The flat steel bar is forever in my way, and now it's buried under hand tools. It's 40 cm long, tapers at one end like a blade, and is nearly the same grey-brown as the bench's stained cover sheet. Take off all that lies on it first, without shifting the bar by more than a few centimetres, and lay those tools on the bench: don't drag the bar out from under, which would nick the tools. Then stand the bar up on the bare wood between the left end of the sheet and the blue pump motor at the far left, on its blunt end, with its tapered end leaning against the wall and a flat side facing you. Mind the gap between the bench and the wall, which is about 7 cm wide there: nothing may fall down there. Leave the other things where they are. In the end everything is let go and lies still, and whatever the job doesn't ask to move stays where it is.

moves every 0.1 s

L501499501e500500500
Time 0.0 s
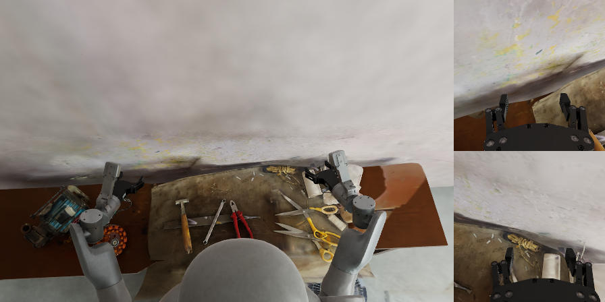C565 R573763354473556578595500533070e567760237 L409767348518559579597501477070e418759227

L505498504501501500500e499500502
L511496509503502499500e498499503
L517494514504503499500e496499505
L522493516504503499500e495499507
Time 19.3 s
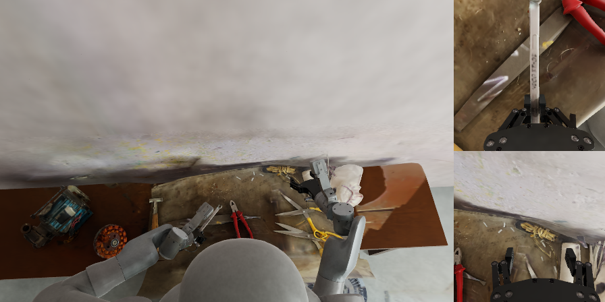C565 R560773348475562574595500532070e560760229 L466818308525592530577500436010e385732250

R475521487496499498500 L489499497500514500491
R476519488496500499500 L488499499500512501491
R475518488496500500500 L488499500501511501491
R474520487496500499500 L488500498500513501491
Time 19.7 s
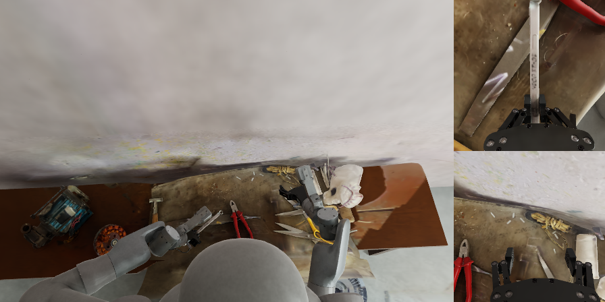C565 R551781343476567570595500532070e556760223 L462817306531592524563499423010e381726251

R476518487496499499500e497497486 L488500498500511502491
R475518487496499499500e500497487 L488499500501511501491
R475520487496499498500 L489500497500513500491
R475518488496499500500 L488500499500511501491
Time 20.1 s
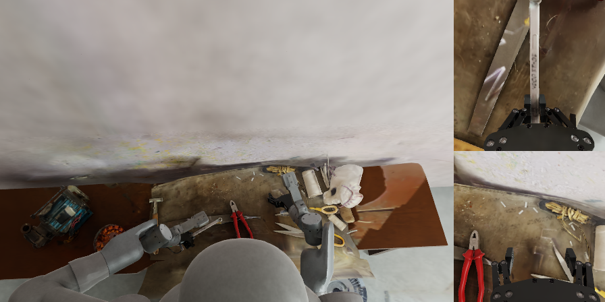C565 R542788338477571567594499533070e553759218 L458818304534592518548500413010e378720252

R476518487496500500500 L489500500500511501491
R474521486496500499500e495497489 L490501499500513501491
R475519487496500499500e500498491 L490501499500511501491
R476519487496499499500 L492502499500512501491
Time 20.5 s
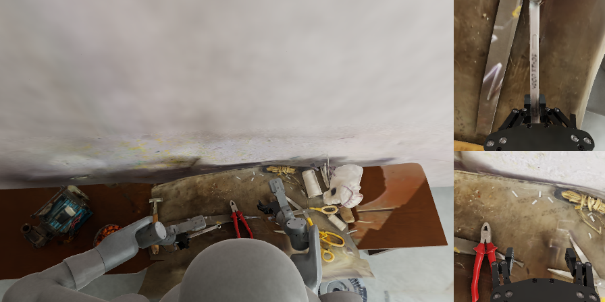C565 R533796333479574563595499532070e551758215 L455818302535593512532500405010e377717254

R474520487496499499500 L491504499500513501491
R476519488496499499500 L493503500500511501491
R475518488496500499500e497498496 L493506500500507501491
R474520487496500499500e498499496 L493510499500504500491
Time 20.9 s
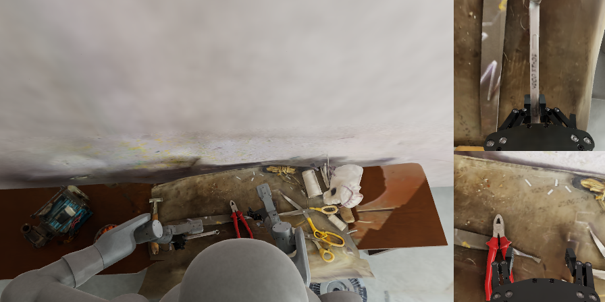C565 R524803329481578560595499532070e547757213 L451820302536593507519500402010e377716255

R476519487496499499500 L494511498500503500491
R476519487496499500500 L497515498
R475518488496499500500 L499518497
R477517488496500499500e499500501 L500518498
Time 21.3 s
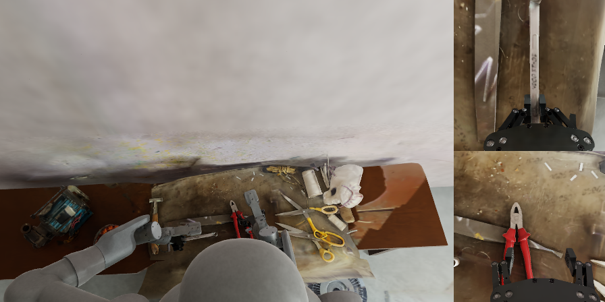C565 R514811323481581555595500532070e544756211 L450826301536593506518500402010e378717256

R486509493e507502502 L500511498
R490508495498499499500 L501509499
R490508496 L501509499
R488508495498499500500 L501509499
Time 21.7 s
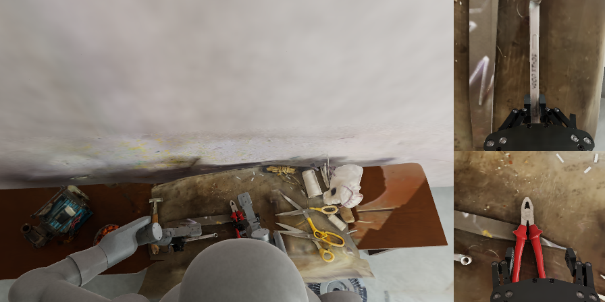C565 R510814321482583553594500533070e544756212 L450830301536593506518500402010e379719257

R491506495e507502503 L501508499
R493505496e510503504 L501507499
R495505498499500498500 L500506499
R495504498 L500505499
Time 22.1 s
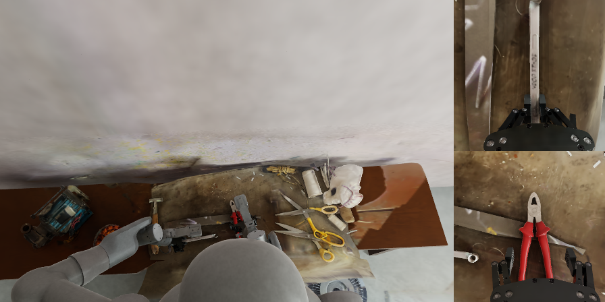C565 R507816320483584551595499533070e546757213 L450832301536593506518500402010e380720257

R493503498e507502504 L501505500
R494504497e511503504 L501505499
R497504498 L501504499
R498501500 L501502499
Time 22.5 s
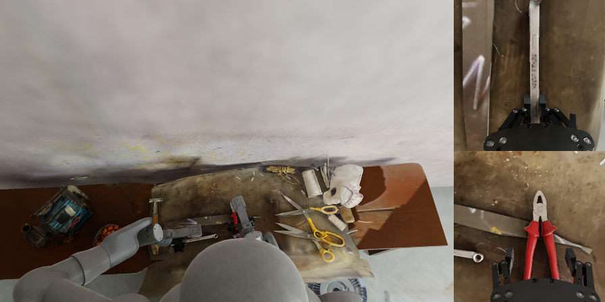C565 R506817319483584551595499532070e548757214 L450833301536593506518500402010e380721257

hold
hold
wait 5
R502513500499499500500 L500501500500500500518
R505525501 L500501500500500500518
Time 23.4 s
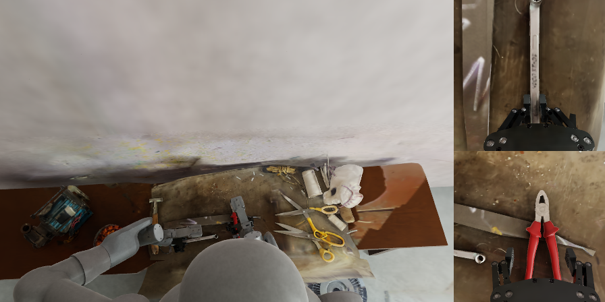C565 R505821319482584551594500534070e549758215 L450833302536593507517500402017e380721257

R506526501 L499486500500500500515
R504519500e514503508 L500475495499500500505
R501514500e516503508 L499472500
R503510501 L499476503
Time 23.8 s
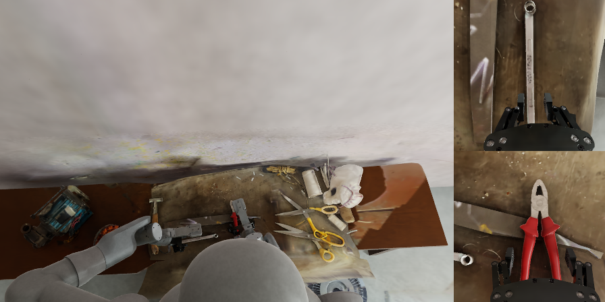C565 R507828319483585550594500533070e553758217 L450825300536593506517500401026e378717256

R501508501 L499481502
R500507500 L499484502
R500505500 L499486502
R500504500e512502506 L499488502
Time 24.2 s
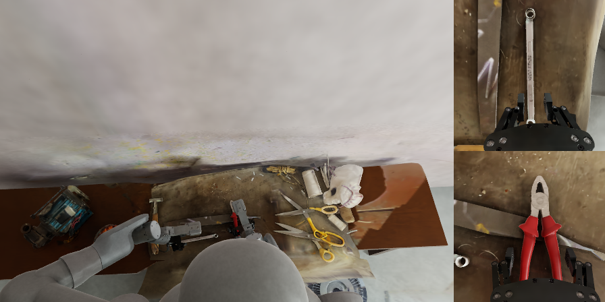C565 R506831319482585550594500533070e554759218 L450819301536593506517500401026e376714255

R500503501e514502507 L499491501
R502503502 L499492501
R500503501 L499492501
R500503500 L499492501
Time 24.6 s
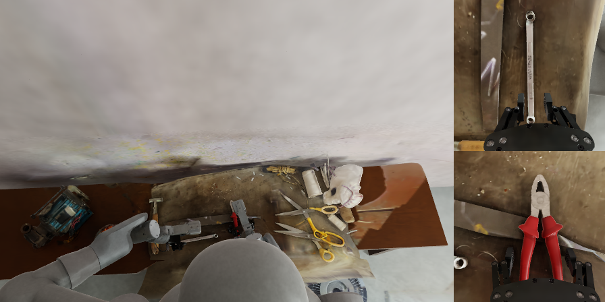C565 R507832319483585550594500533070e557759220 L450817301536593506517500401026e375713254

R500503500 L499492501
Re510501505 L499495501
Re510501505 L499498501
R502499501
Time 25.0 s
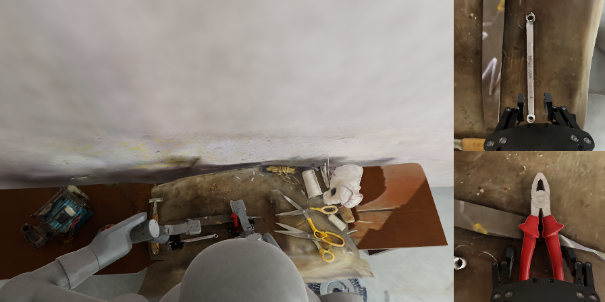C565 R507833319483585550594500533070e559759221 L450815301536593506517500401026e375712254

hold
hold
hold
hold
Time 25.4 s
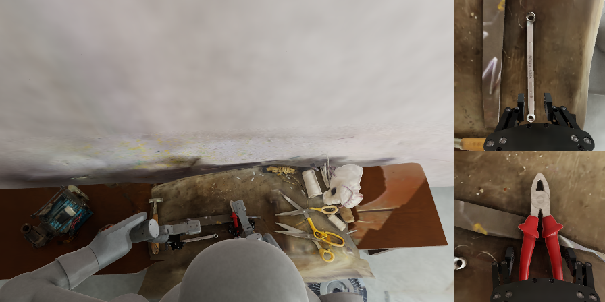C565 R507833319483585550594499534070e559759221 L450815301536593506517500402026e375712254

R500500500500499500460
R500500500500499500460
R500500500500500500460
R499500501500500500460
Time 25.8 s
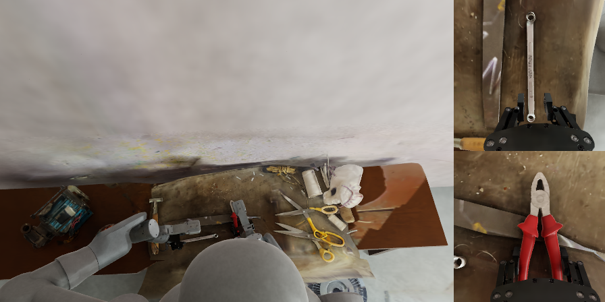C565 R507833319482585550594499534052e559759221 L450815301536593506517500402026e375712254

R500500500500500500460
R500500501500500500460
R499482500
R499464500
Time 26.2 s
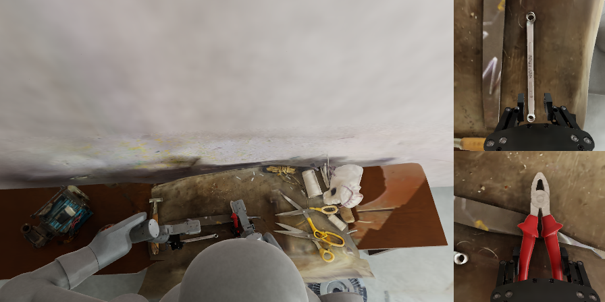C565 R507831318483586549594499534052e559759221 L450815301536593506517500402026e375712254

R502458515
R507464527
R506477523
R501489512e505501508
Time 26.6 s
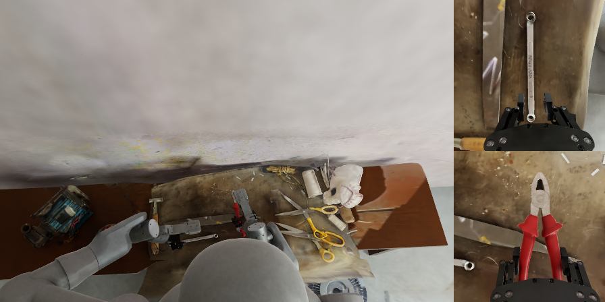C565 R508818325482585550594500534052e559760225 L450815301536593506517500402026e375712254

R499498501e505500503
R501499502
R501498502
R500498502
R500499502
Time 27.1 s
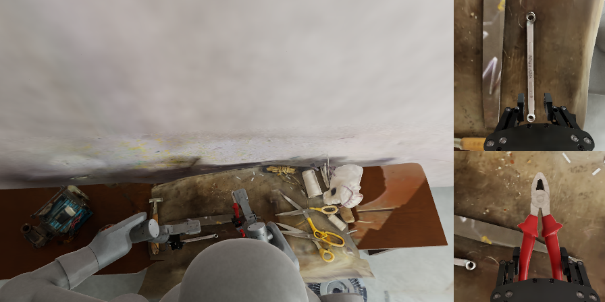C565 R508817325482585550594500534052e560760225 L450815301536593506517500402026e375712254

hold
hold
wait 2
R502500505500493500490
R503500510500487500490
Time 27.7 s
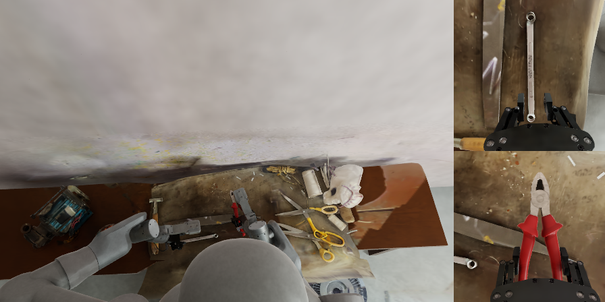C565 R507817325479585549593501538052e562760227 L450815301536593506517500402026e375712254

R508499516500484498490
R508499517500483498490
R509499518500482498490
R509499518500482498490
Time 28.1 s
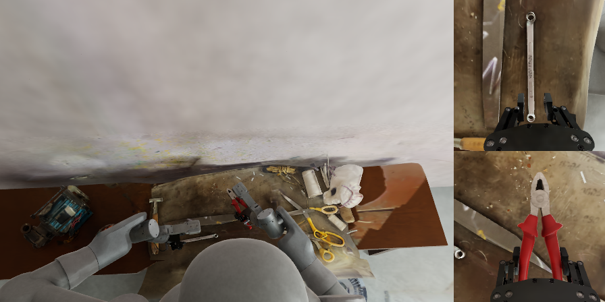C565 R510818331468586540578500562052e578756243 L450815301536593506517500402026e375712254

R509498519500483498490
R509498519500483498490
R509498519501483498490
R509499520501483498490
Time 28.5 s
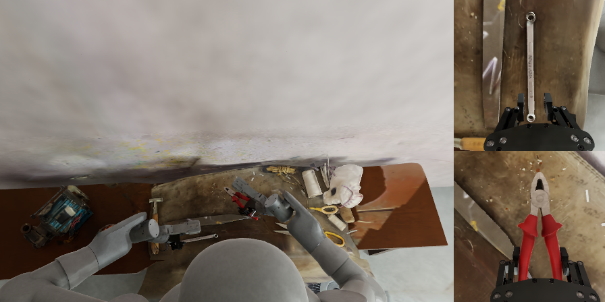C565 R511818337459586530560500580052e588748259 L450815301536593506517500402026e375712254

R508500518500483498490
R508500518500483498490
R508502516500483499490
R507503514500484499490
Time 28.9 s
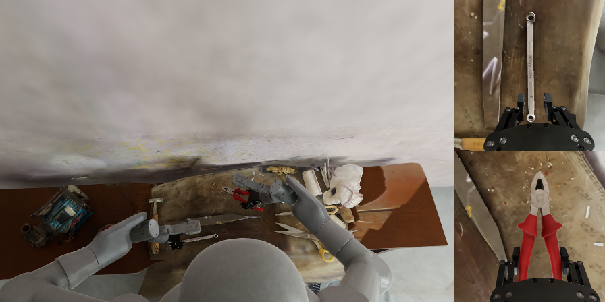C565 R514819343454587518537500593052e590741271 L450815301536593506517500402026e375712254

R507509512500490498490
R505514512500495499490
R500518506
R500518503
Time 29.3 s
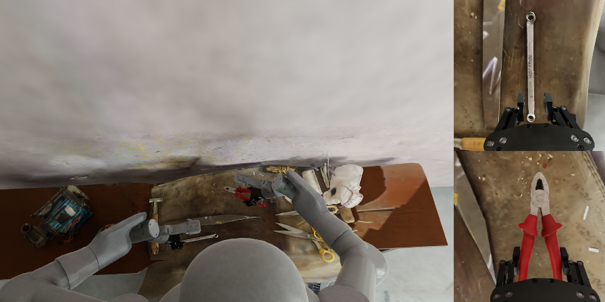C565 R515824347453587515530500595052e587740275 L450815301536593506517500402026e375712254

R499516501
R499510500
R499508499
R499508499
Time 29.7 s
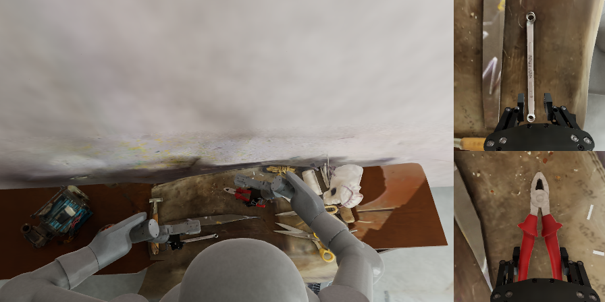C565 R515828347453587515530500595052e585741276 L450815301536593506517500402026e375712254

R499509499
R499508499
R499507499
R499507499
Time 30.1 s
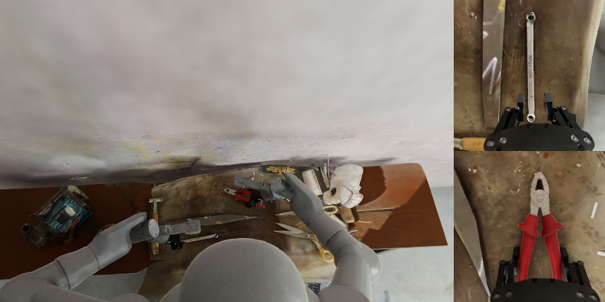C565 R516831347453587515530500595052e583741276 L450815301536593506517500402026e375712254

R498507499
R498505499
R499503499
hold
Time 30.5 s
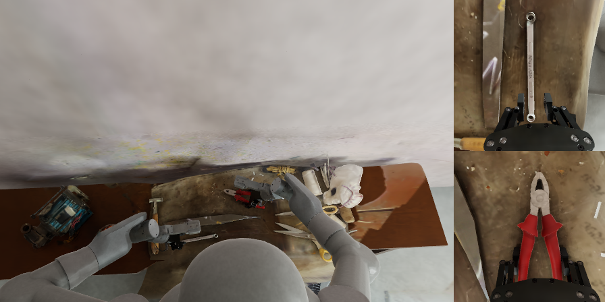C565 R516833347453587515530500595052e582742276 L450815301536593506517500402026e375712254

hold
hold
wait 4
R500500500500500500517 L500500500500500500527
R500500500500500500517 L500500500500500500527
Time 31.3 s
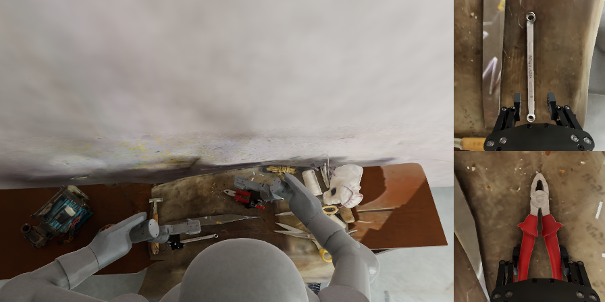C565 R515833347453587515530500595059e582742276 L450815301536593506517500402043e375712254

R500500500500500500515 L500500500500500500518
R500500500500500500505
hold
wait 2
R500485500501500501500
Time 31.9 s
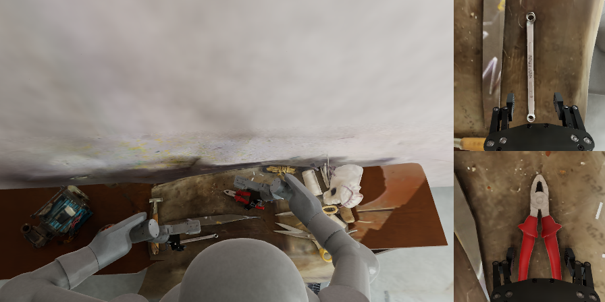C565 R515832346453587515530500595068e583742276 L450815301536593506517500402053e375712254

R500470500501500502500
R502471501501500503500
R507471499501500503500
R511468497501500503500
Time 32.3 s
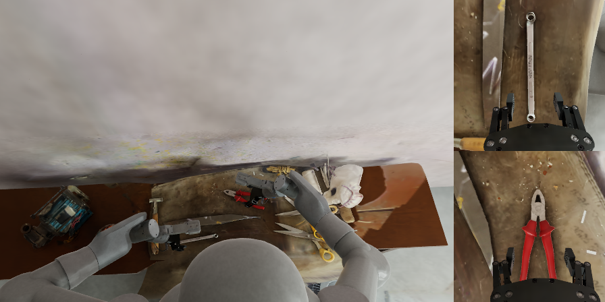C565 R515821346450585516529499596068e589740274 L450815301536593506517500402053e375712254

R513469498501501503500
R521477495501501504500
R530482492501500504500
R535487491501500502500
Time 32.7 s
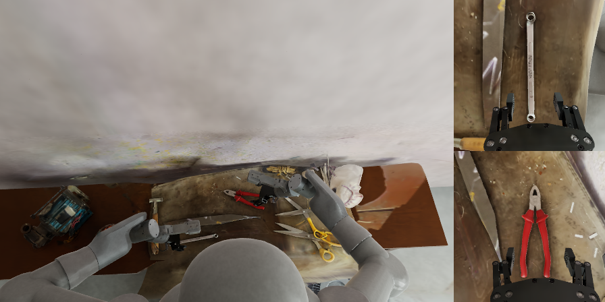C565 R524810345445581518530499595068e599735268 L450815301536593506517500402053e375713255

R534488491501500502500 L509503509499501504500
R534490490500500503500e519492479 L517506518499502507500
R535491491500501503500e518492479 L525505522500503507500
R535492490501501503500 L525506523500503508500
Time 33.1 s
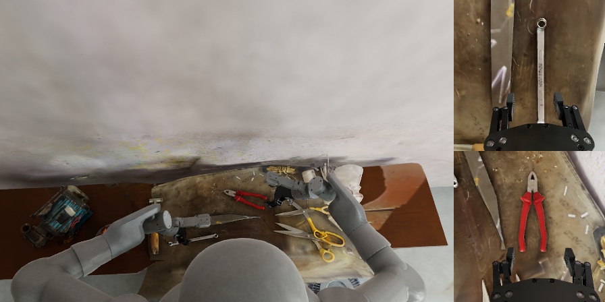C565 R536806342441579519530499596068e606732262 L454817306528596504516499401053e380717262

R535491490501501503500 L527507524500503509500
R533492491 L526507523500503508500
R522496494500500501500 L518504515500503504500
R517496495 L514504512500502504500
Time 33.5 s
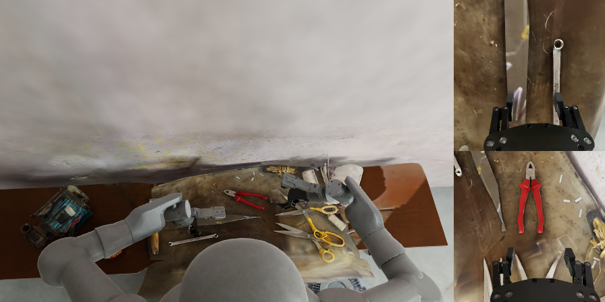C565 R548802339438576520530499595068e613726256 L463820315517599502513500401053e392721275

R517496494500500502500 L511505512499501505500
R517496495 L514503511500502504500
R514498496 L510502510500501503500
R511497497 L508502507500501503500
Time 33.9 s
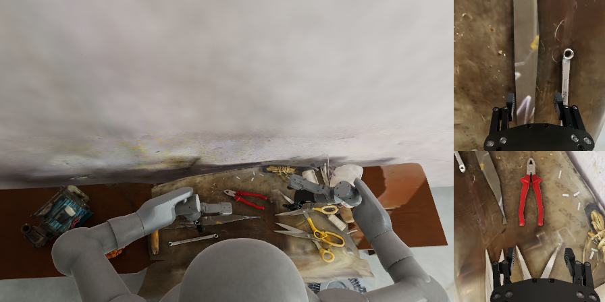C565 R553801338437575520530499596068e615724254 L467821319512599501512500401053e399722281

R510498498500501501500 L506502507
R508498498 L506502505500501502500
R508499497 L505502505
R508498497 L506502505500501502500
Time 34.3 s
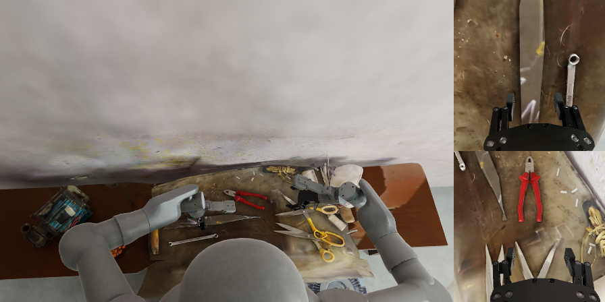C565 R556800337437574521530499595068e616722253 L469822321509600501511500401053e402722284

R507498497500500501500 L505502504e511496510
R505499498 L504501503e508495508
R504500499 L501500504
R502500500
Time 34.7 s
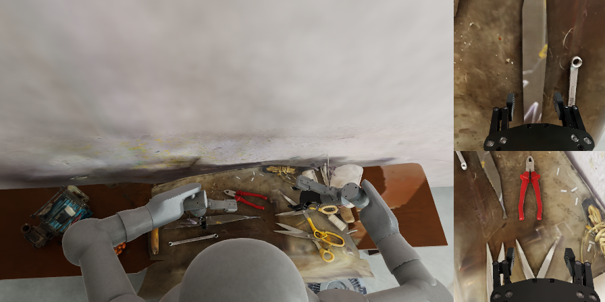C565 R557799337436574521530499595068e617722252 L470822322508600500511500401053e405721286

hold
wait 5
L500510500500501501500
L500517499
L500519497
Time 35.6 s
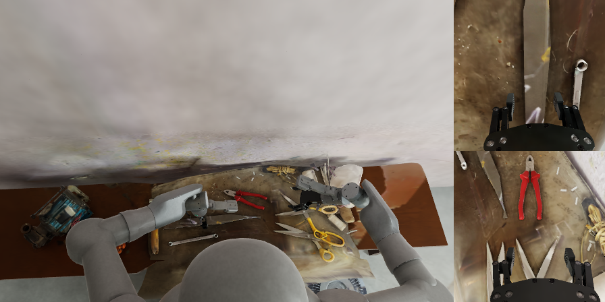C565 R557799337436574521530500595068e617722252 L470826323507600501510500400053e406723286

L500514497499501500500
L500511498
L499510498
L499510497
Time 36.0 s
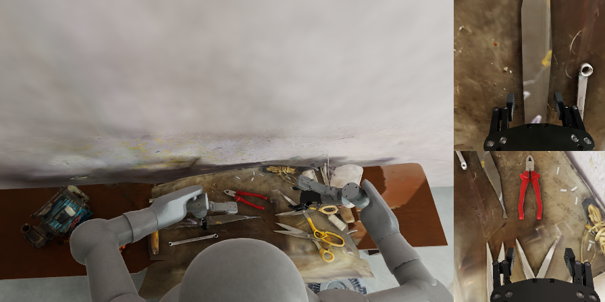C565 R557799337436574521530500595068e617722252 L470830323507600500509500400053e408725286

L500509498
L500508498
L500508499
L500508499
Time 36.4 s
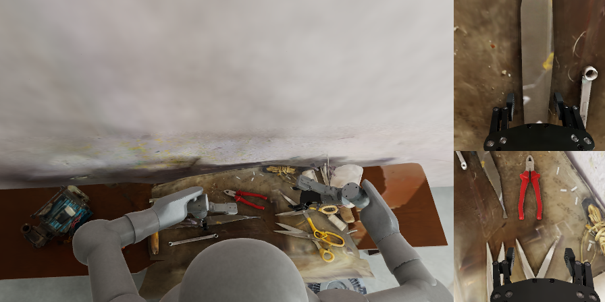C565 R557799337436574521530500595068e617722252 L470833323507600500509500400053e409726286

L500505498
L500502498
Le501497503
hold
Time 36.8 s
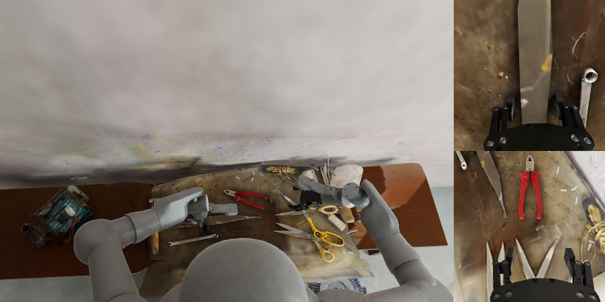C565 R557799337436574521530500595068e617722252 L470834322507600500509499400053e410726286

hold
hold
hold
hold
hold
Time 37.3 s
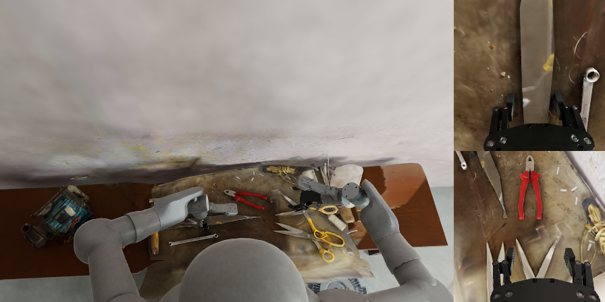C565 R557799337436574521530500595068e617722252 L470834322507600500509500400053e410726287

L499501499500500500460
L500500500500500500460
L500500500500500500460
L499500500500500500467
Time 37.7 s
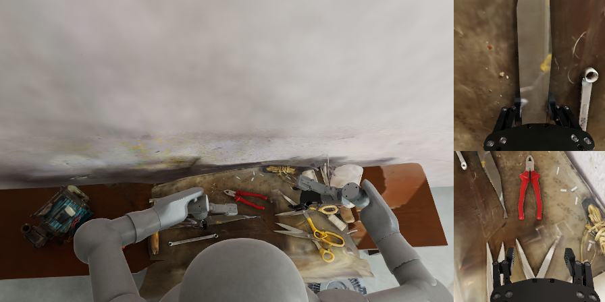C565 R557799337436574521530500595068e617722252 L470834322507600500509499400034e409725287

L500500500500500500467
L500500500500500500467
L500480500
L500460500
L489453508
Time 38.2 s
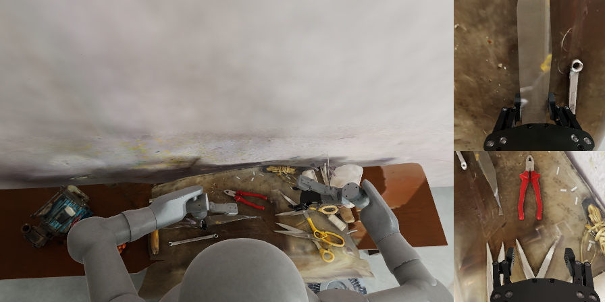C565 R557799337436574521530500595068e617722252 L470825321507600499508498400034e406721287

L477456513
L480474510
L493490506
L501498501
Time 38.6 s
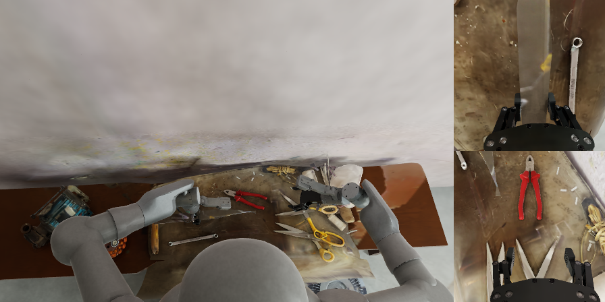C565 R557799337436574521530500595068e617722252 L464817323507600500509499400034e399715286

L501499501
L501499501
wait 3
L493489504504496497490
L485479506508491493490
L477476506509487490490
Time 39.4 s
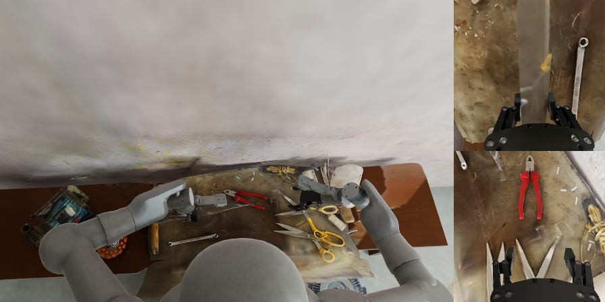C565 R557799337436574521530500595068e617722252 L461810326514599509517507402034e392714280

L475476504509487490490
L475475505510487490490
L476475505510487490490
L474478506509487490490
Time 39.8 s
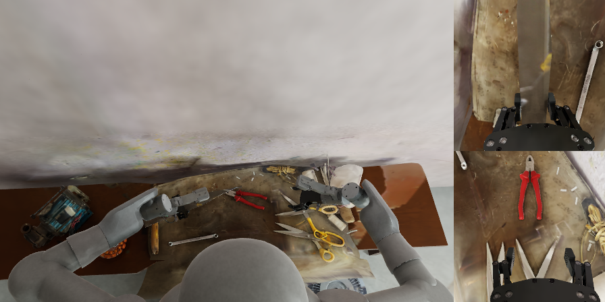C565 R557799337436574521530500595068e617722252 L452799329525593528536518409034e379711263

L473480507509487490490
L471483509510486490490
L471485510510487490490
L469488511509487490490
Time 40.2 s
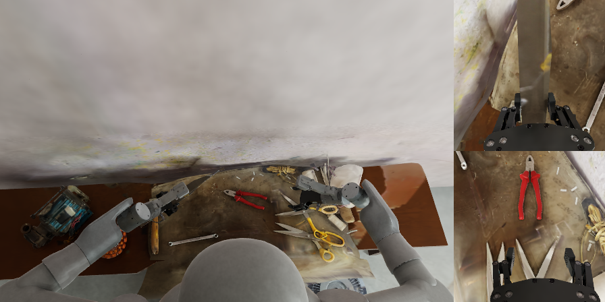C565 R557799337436574521530500595068e617722252 L442791334531583547556524420034e372707249

L468489513509487490490
L467492514510487491490
L465494515510486491490
L465495515509487490490
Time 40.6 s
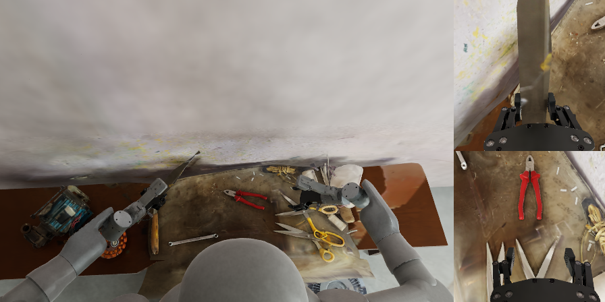C565 R557799337436574521530500595068e617722252 L430787340533569564573525436034e369703241

L465494515509487491490
L465494516509486491490
L467494516510487490490
L466495515510487491490
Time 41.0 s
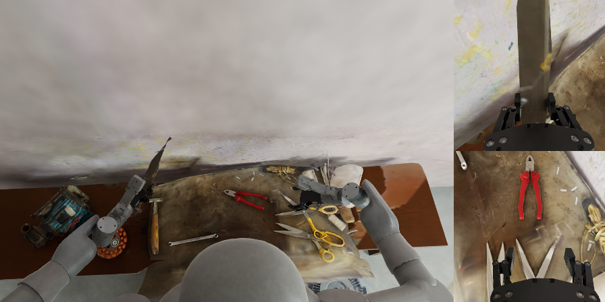C565 R557799337436574521530500595068e617722252 L417783348528553580587522455034e369701238

L465496515509487491490
L467496515509487490490
L468496516510487490490
L470501515510487490490
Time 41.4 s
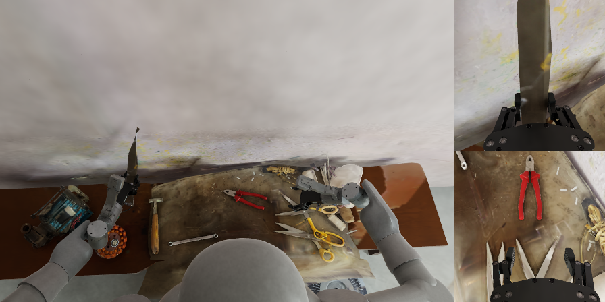C565 R557799337436574521530500595068e617722252 L403779355518536591596514475034e370704239

L470505515509487490490
L475512513508489491490
L480514511507490493490
L484514508506492494490
